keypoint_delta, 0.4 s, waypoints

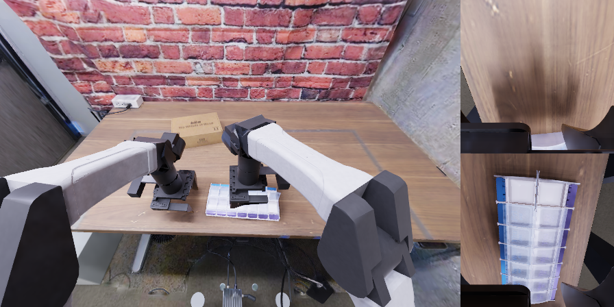R -2 484 285, 0 100 -1, 0 -1 -100, 74. L -125 511 287, 1 99 11, 7 -11 99, 74. Camera 544, -1 73 69, 100 2 0

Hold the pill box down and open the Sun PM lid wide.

R500528507503501504500500495 L497492498499498510495503502
